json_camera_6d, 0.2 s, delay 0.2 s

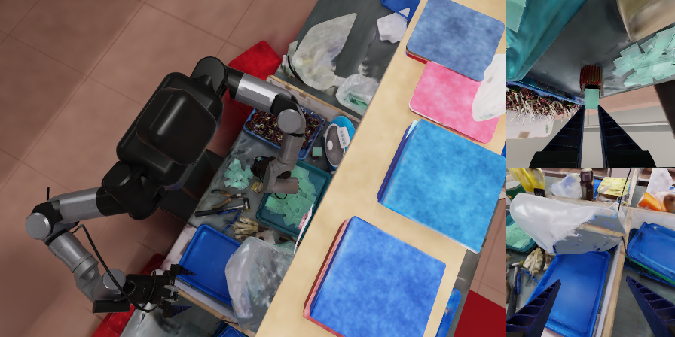R -217 430 1061, 81 24 53, -11 96 -25, 103. L 27 -42 1351, -24 -32 91, -91 39 -11, 23. Camera 1375, 0 -25 -97
{"right": {"position": [-0.217, 0.430, 1.061], "rotation": [0.573, -0.144, -0.806, -0.113, 0.961, -0.252], "gripper": 0.103}, "left": {"position": [0.027, -0.042, 1.351], "rotation": [0.325, 0.861, 0.391, -0.914, 0.393, -0.106], "gripper": 0.023}}

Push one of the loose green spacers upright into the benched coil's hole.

{"right": {"position": [-0.217, 0.430, 1.061], "rotation": [0.573, -0.144, -0.806, -0.113, 0.961, -0.252], "gripper": 0.103}, "left": {"position": [0.027, -0.041, 1.359], "rotation": [0.326, 0.861, 0.391, -0.913, 0.393, -0.105], "gripper": 0.017}}
